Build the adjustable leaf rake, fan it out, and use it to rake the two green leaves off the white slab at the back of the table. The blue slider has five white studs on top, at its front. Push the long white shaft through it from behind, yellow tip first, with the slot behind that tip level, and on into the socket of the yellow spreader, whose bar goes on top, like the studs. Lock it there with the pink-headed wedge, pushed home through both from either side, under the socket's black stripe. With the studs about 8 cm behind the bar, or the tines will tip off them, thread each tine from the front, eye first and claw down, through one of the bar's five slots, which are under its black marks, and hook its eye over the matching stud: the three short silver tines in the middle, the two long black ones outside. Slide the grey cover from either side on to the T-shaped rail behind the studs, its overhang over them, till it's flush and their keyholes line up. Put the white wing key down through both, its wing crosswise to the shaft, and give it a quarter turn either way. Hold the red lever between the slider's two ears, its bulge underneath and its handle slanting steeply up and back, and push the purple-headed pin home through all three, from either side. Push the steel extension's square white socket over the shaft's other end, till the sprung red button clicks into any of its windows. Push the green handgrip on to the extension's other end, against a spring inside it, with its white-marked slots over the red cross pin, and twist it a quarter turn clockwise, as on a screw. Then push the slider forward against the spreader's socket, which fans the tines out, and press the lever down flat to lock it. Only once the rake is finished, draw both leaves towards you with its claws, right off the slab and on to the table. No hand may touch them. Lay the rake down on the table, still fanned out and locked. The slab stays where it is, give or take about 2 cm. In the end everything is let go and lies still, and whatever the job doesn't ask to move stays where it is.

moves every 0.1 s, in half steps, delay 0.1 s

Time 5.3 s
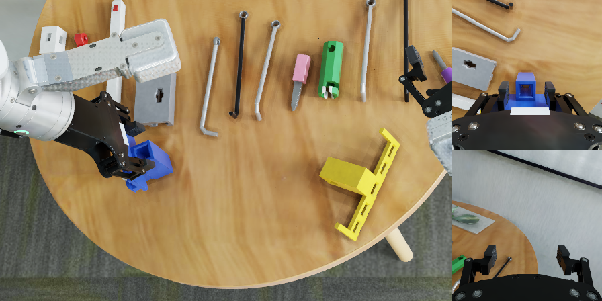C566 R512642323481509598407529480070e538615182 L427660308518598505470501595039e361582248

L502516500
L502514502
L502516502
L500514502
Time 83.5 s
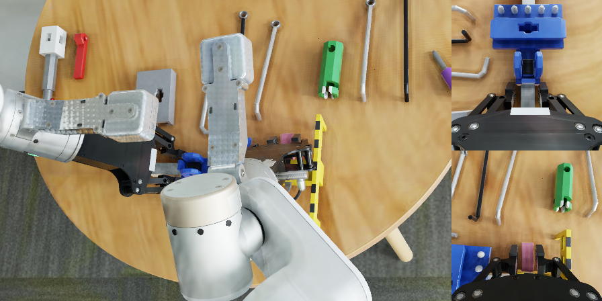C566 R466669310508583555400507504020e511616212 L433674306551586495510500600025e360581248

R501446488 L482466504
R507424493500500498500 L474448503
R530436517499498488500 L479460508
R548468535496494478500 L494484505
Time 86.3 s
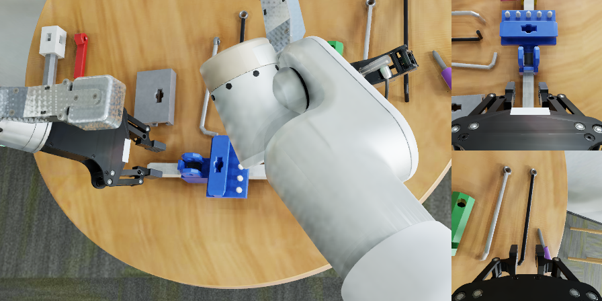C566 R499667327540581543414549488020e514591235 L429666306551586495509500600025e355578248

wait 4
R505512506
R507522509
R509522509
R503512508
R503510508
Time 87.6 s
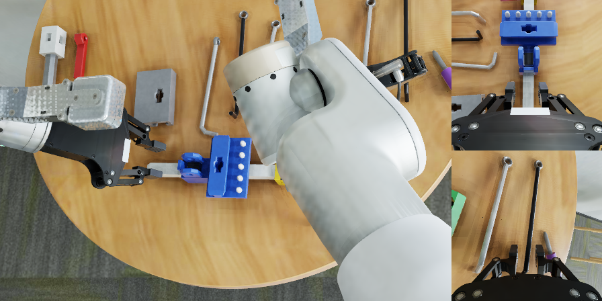C566 R502674329540581542414549488020e511590237 L429666306551586495509500600025e355578248

R503504508500500500494
R501502506502500500482
R498500504502500500485
R496500502500500500494
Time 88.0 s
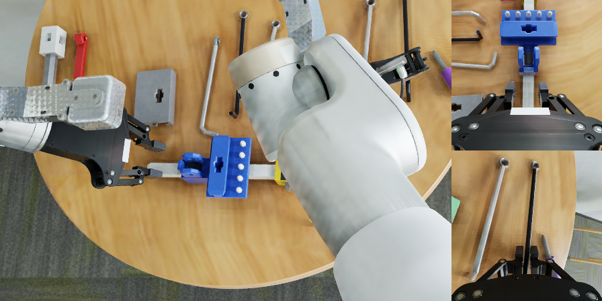C566 R502674330540581542414549488004e510589238 L429666306551586495509500600025e355578248

hold
hold
hold
hold
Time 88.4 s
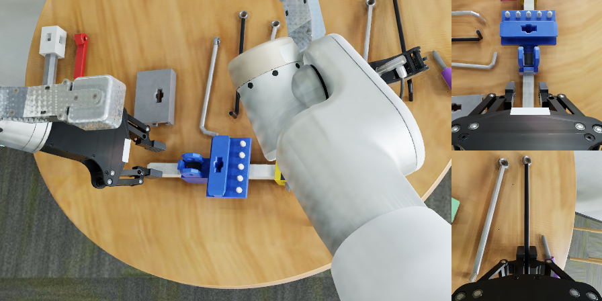C566 R502674330540581542414549488004e510589238 L429666306551586495509500600025e355578248

hold
hold
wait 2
R502470500500498500496 L496496500498484500500
R506440497 L492492501496468500500
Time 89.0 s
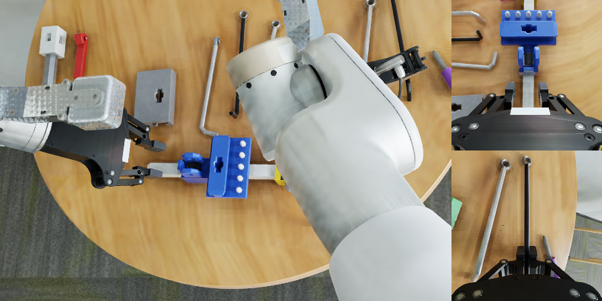C566 R501673329540582541414549487004e512588237 L429666307551586497505500600025e354578247

R508448503 L496494496498478500500
R524468498500486504496 L497496494498480498500
R541478486496474504496 L496494498498470498500
R569476483498468504496 L490498499498464498475
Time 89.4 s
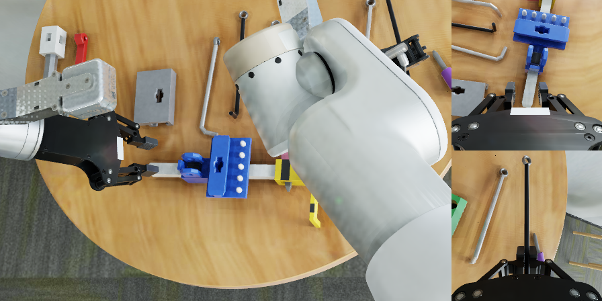C566 R505666329534583544414546478004e523584235 L427664307550586507484502599025e348578243

R564480480498466504496e606440471 L496500496498464496475
R560484478498466504496e590436471 L493506495497464494484
R553484483500464502496 L493508495497464494500
R540490482500466504496 L491510495495464492500
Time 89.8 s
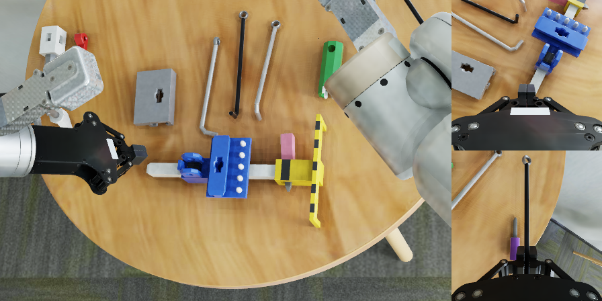C566 R514663325517585550421542456004e540575230 L425665308550585519458504591000e342582238

R532494479500466504496 L493510495497464490500
R522498480502464504496 L492514497497462490500
R516500482502466504496 L493514495495464490500
R512502481502466504496 L493514495497464490500
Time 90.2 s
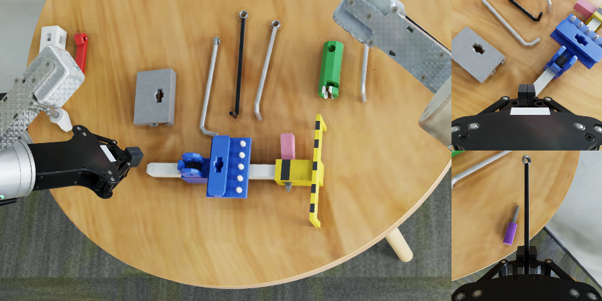C566 R517663321500585553433540437004e550568224 L424666308549582531436510576000e339587232

R512502483504466504496 L492514497499464488500
R512502481506466503496 L493518495497466486500
R512504481506466503496 L490522497497466486500
R508506481507466505496 L492526497499466486500e502540460
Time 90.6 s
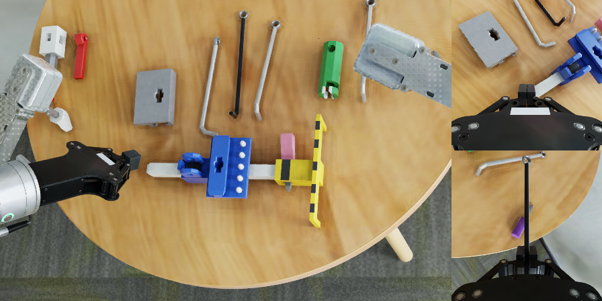C566 R518664317483582554451541423004e554565220 L422669309547578542419517557000e338593225

R506506483507468505496 L491530495498466484500e506542457
R496510484508468503496 L495532492496466482500
R484516483510468503496 L493532495498466482500
R474520482509470505496 L497522494499480490500
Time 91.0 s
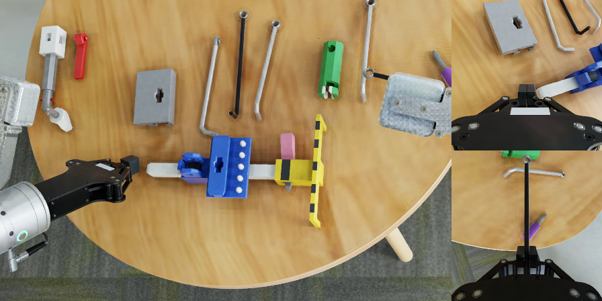C566 R515665315467578554470545416004e556565217 L420674309544573553411528536000e338599219

R475520486506474503496 L499514492498494498500
R477518490506480503496
R479514492506484503496e496520500
R483512494504488502496
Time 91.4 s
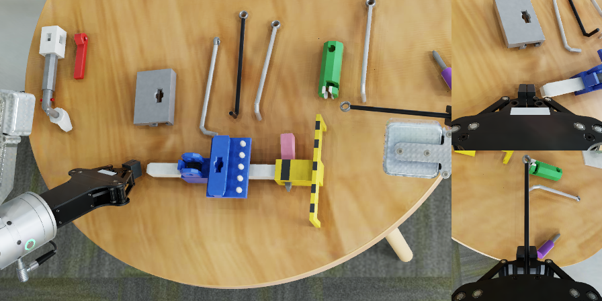C566 R511668312457574551483549414004e555568218 L419675308543573554410529533000e339600217

R483508496504490502496
R486506497504490502496
R488506497504492502496
R488508497504492502496
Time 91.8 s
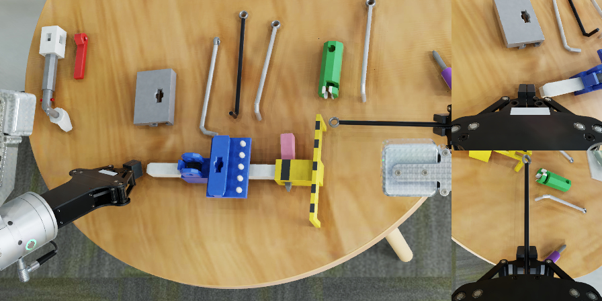C566 R508669311453573550488551415004e554570218 L420676308543573554410529533000e339601217

R488506497504492502496
R494504499
hold
hold
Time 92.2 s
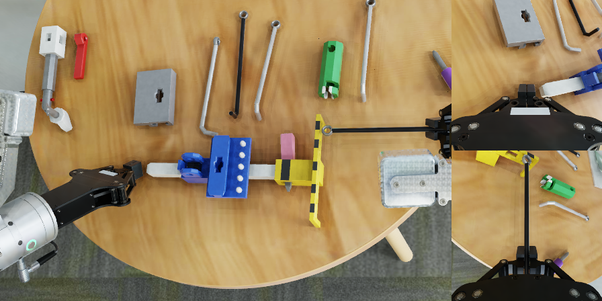C566 R506670311450572549491552415004e553571219 L420676308543573554410529533000e339601217

hold
R502502502495504494496 L504500500
R504506504493508489496 L510500499
R496500504495504492496 L512500499
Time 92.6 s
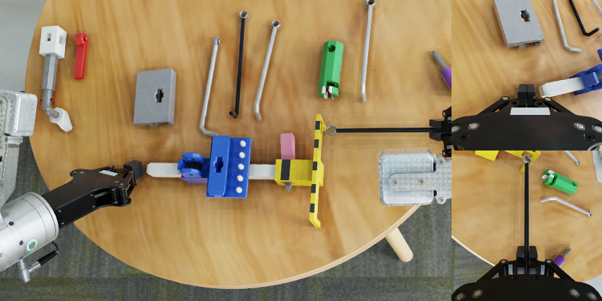C566 R507671311455575549490550414004e553570219 L420676308543573554410529533000e339601217

R494496501 L512498499
L508500499
L504498500
hold
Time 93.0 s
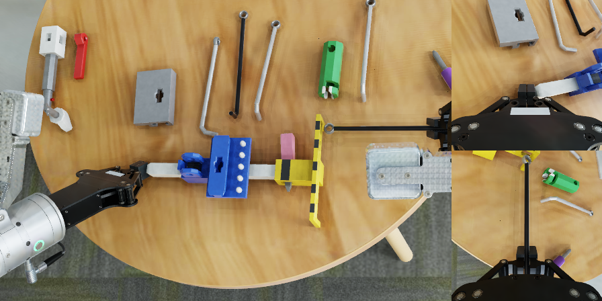C566 R506671311456576548491550414004e553570220 L422676308543573553410529533000e340601217

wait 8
R494500503
R488500503
R482500502
R480498502
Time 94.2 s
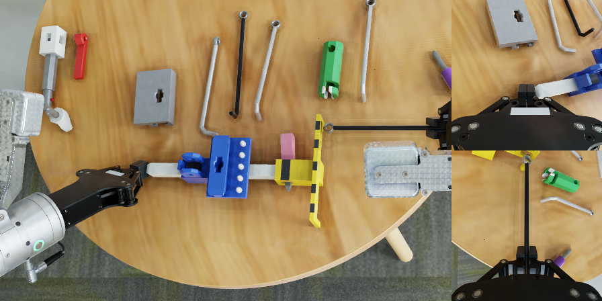C566 R505671311456576548490549413004e553570220 L422676308543573554410529533000e340601217

R482498504
R482498506
R478500504
R480500502
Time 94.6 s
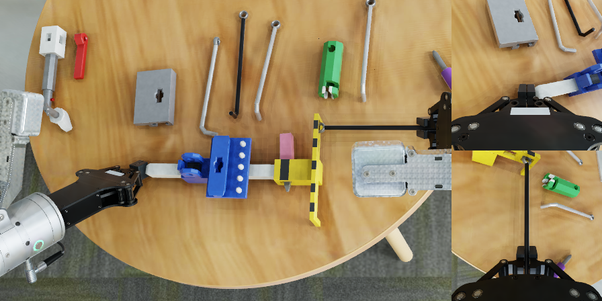C566 R503671312456576548490549414004e552570221 L422676308543573554410529533000e340601217

R480500504502494502496
R483502508500492502496
R487504507500492502496
R487502509500492502496
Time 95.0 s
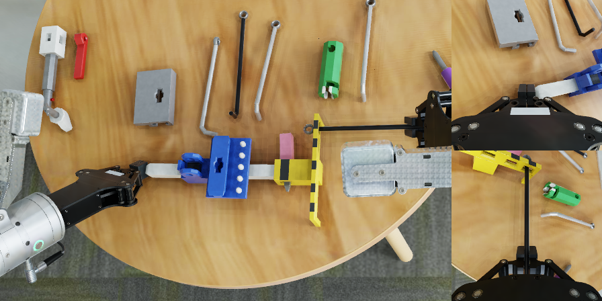C566 R500671313453575547493550413004e550571223 L422676308543573554410529533000e340601217

R487504507500490502496
R485502510500490504496
R487504509500490504496
R487504509500490502496
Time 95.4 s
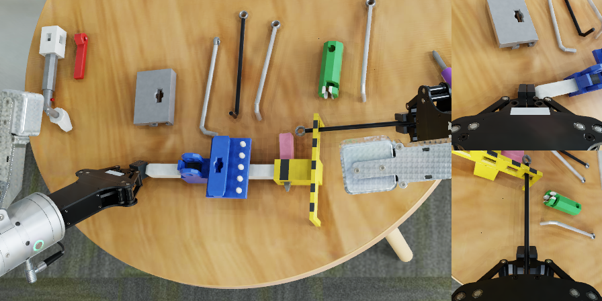C566 R498672314449574543498549413004e547572225 L422676308543573554410529533000e340601217

R487504509500490502496
R485504508500490504496
R487504507500492504496
R486504505500494502496
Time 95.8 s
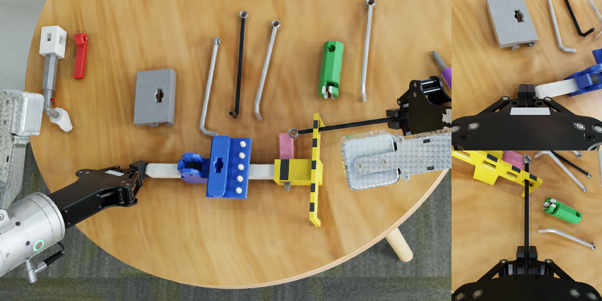C566 R496672316445573540503549413004e544574227 L422676308543573554410529533000e340601217

R486502505500494502496
R482502504500494504496
R486504503
R484502500
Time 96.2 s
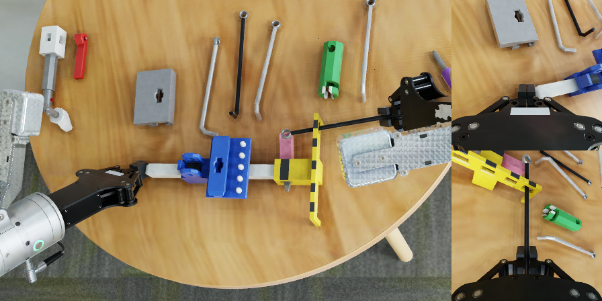C566 R493672317442572538505550413004e542576229 L422676308543573554410529533000e340601217

R482502498500500504496
R482502498
R482502498
R482500498500498504496
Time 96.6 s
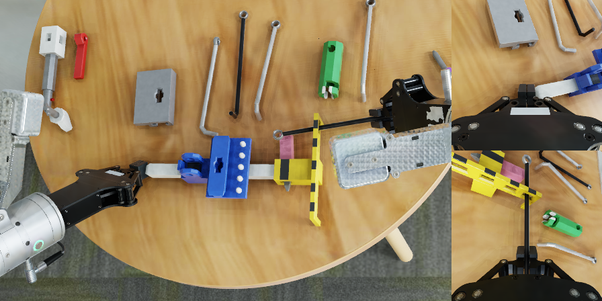C566 R491672316441571538504550413004e541576229 L422676308543573554410529533000e340601217

R482502498
R484502498498500504496
R482500500
R482502498
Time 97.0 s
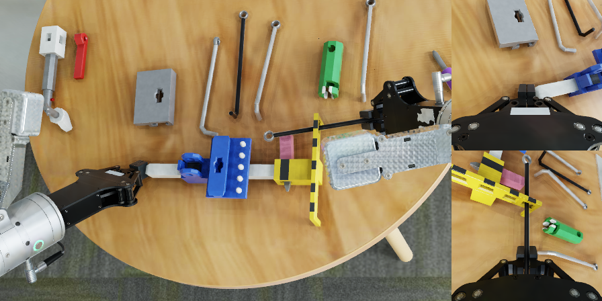C566 R489673316440570538503549413004e541577229 L422676308543573554410529533000e340601217

R480500498500498504496
R480500498
R484502498
R482500500
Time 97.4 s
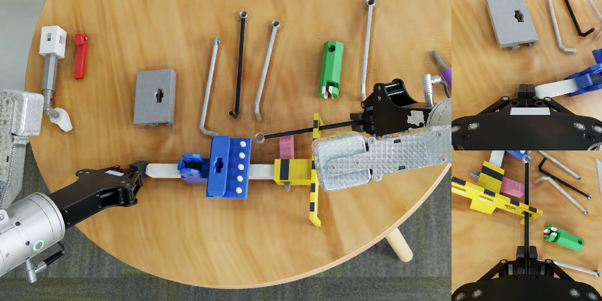C566 R486672316439569538503550413004e540577229 L422676308543573554410529533000e340601217

R480500498
R480500496
R480500496
R480500496
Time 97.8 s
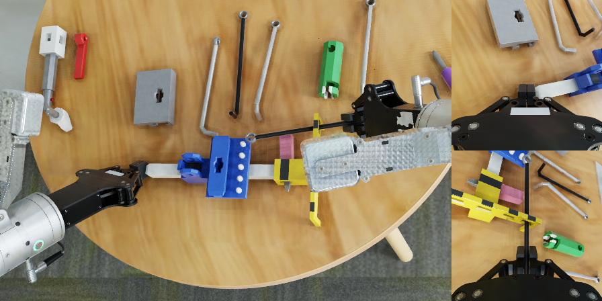C566 R483672316438569538503550413004e540577230 L422676308543573554410529533000e340601217

R482500498
R486500497
R492502499
R494502499
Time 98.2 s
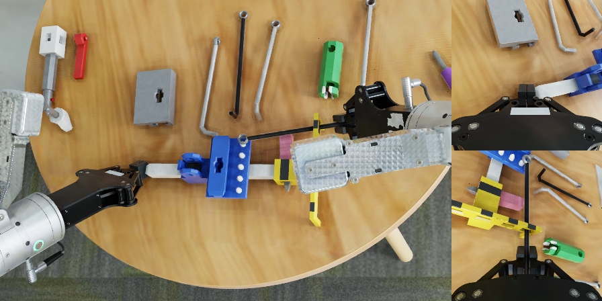C566 R482672316438569538503550413004e540577230 L422676308543573554410529533000e340601217

R496502498
R496502498
R496502498
R496502498
R496502498
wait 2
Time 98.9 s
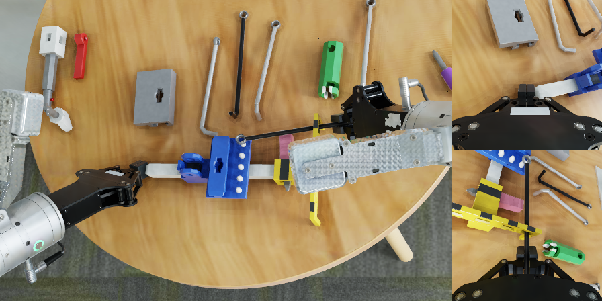C566 R481672316438569538503550413004e539577230 L422676308543573554410529533000e340601217

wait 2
R500502500500498500496
R498502502500494498496
R500500502499496490496
R502498502500498484496
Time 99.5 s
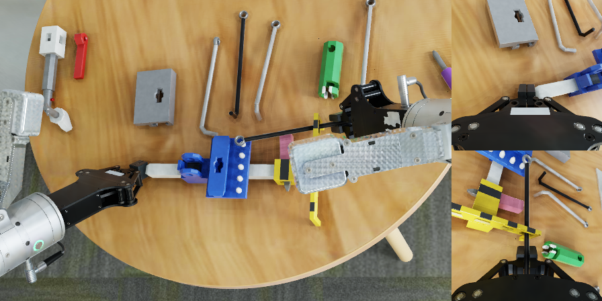C566 R481672316439570536506550414004e539576231 L422676308543573554410529533000e340601217

R504498498502498482496
R506496497502500482496
R504498498501500490496
R504500498
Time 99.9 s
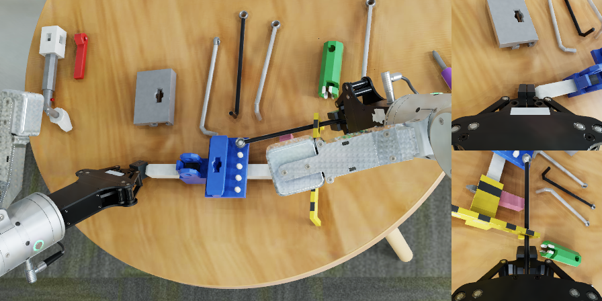C566 R480671316446576537512550414004e539573232 L422676308543573554410529533000e340601217

R506500499
R506500499
R506500499
R506500499
R506500499
R506500499
R506500501
R504500502
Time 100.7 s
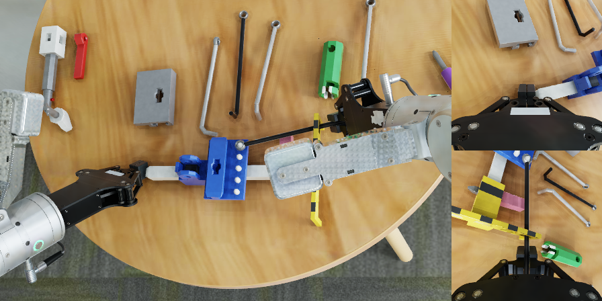C566 R481671316446576537512550414004e539573231 L422676308543573554410529533000e340601217

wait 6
R504500502500500500514
R502498500500500500507
hold
R496496500
R509470491
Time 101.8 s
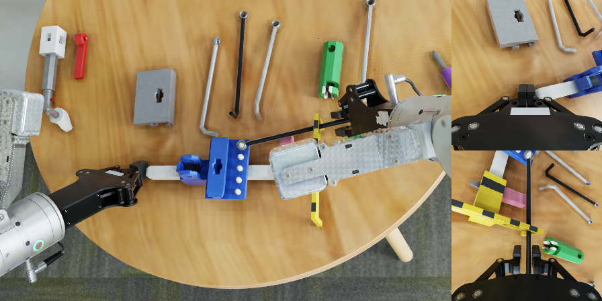C566 R482672316447576537512550414012e540572231 L422676308543573554410529533000e340601217

R524444481
R523444492496512500500
R510460501490524499500
R493472507486528501500
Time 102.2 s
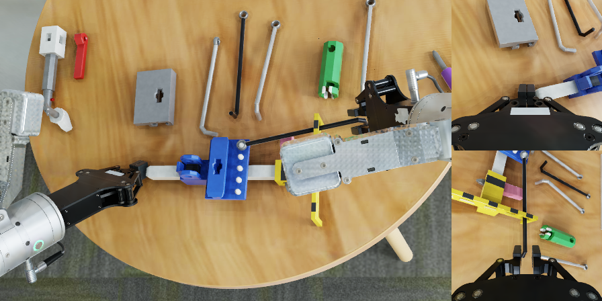C566 R487665313452579538504545411011e546567228 L422676308543573554410529533000e340601217

R491474511486530501500
R491478513488532499500
R487480513488532501500
R483482514490532501507
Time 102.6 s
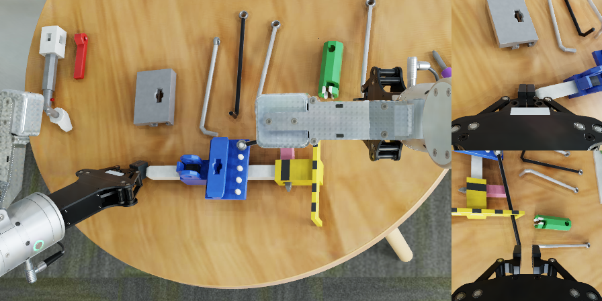C566 R488662315462584540483535408011e546565228 L422676308543573554410529533000e340601217

R485484514490534501507
R485486512490534501505
R487490513492534501500
R485494512492534501500
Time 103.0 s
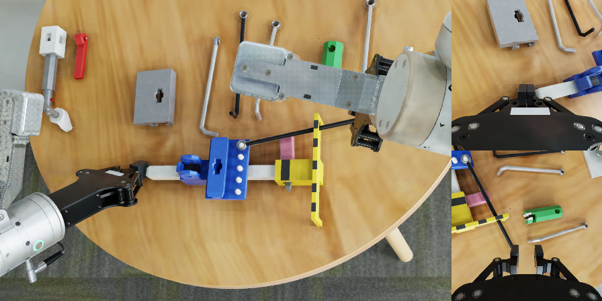C566 R489660317474587542459529414017e544565230 L422676308543573554410529533000e340601217

R485498512492534501500
R487498513492534503500
R489498513494534503500e480532506
R491498513494536501500e479536506
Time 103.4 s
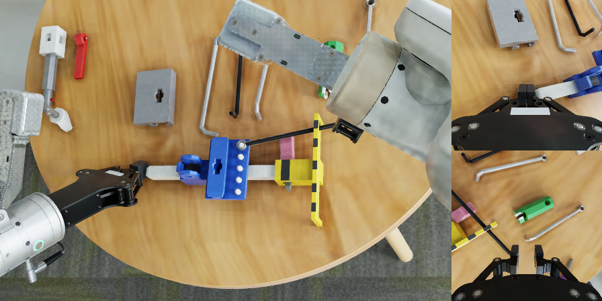C566 R489660320485590542438525425017e540569232 L422676308543573554410529533000e340601217

R487500509494536503500
R487500511496536500500
R489500511496536500500
R485502512496536502500
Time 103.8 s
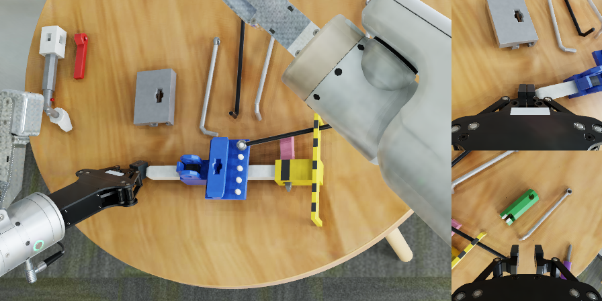C566 R489661321498591540420523444017e535576233 L422676308543573554410529533000e340601217

R489502511498536502500
R489506509498536502500e463522512
R489508509498536500500e459514514
R493506515502536498500
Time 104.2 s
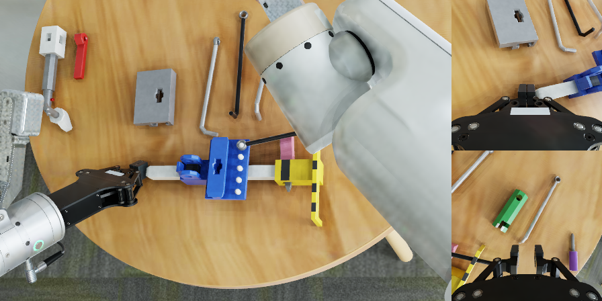C566 R489662323509592538408522467017e528582235 L422676308543573554410529533000e340601217

R489508513502538500500
R491514507502534500500
R489514507502530500500
R491512507502524500500e467500511
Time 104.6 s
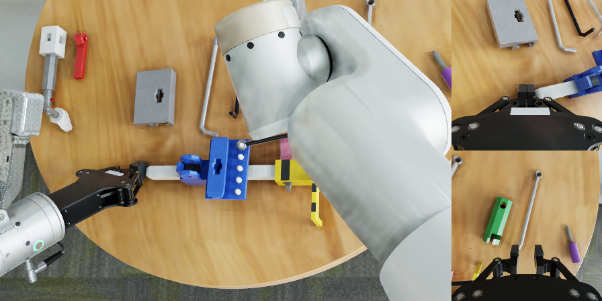C566 R489664325520591536404525490017e519585237 L422676308543573554410529533000e340601217

R491510507502524500500e465496512
R499506510504526498500
R495506509502524500500
R492504503500512500500
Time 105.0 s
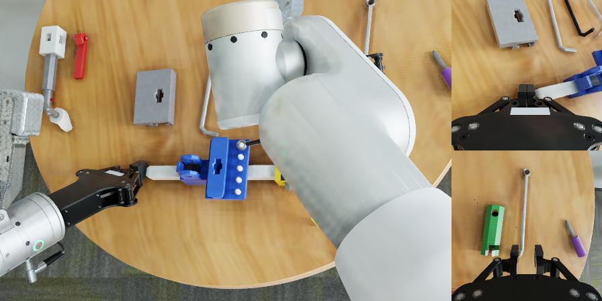C566 R489667327526591533404525507017e513586238 L422676308543573554410529533000e340601217

R492500501
R494498501
R494498501
R494498501
R496498500
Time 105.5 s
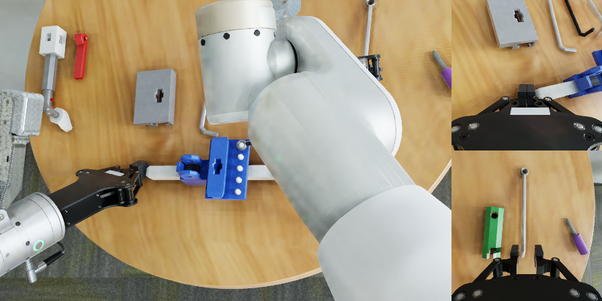C566 R488667327527591533404525509017e511586239 L422676308543573554410529533000e340601217

hold
hold
R500512504
R503522508
R505524506
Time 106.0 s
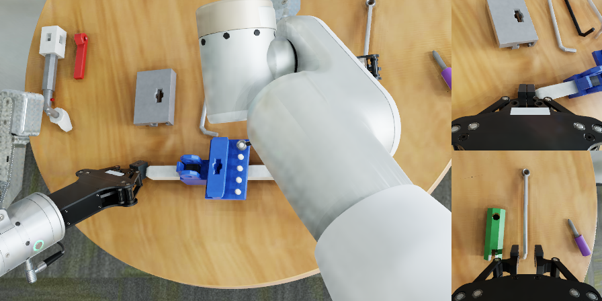C566 R488669328526591533404525509017e510586239 L422676308543573554410529533000e340601217

R504518504502500500500
R502514504
R504514502
R504514504
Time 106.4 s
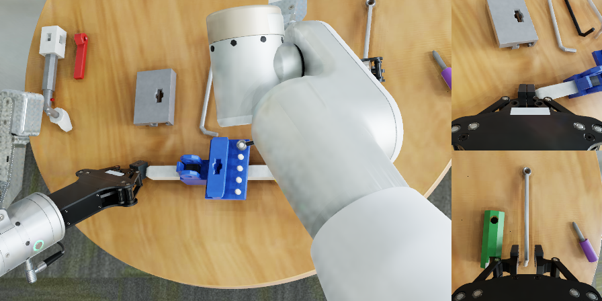C566 R489672328526590534404525509017e508587239 L422676308543573554410529533000e340601217

R502514504
R502512504
R502510504
R502504502500500500482
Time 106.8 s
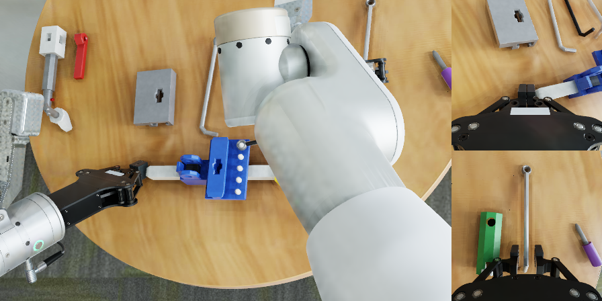C566 R490674329526590534404525509017e506587239 L422676308543573554410529533000e340601217

R500500500500500500482
R500500500500500500491
hold
hold
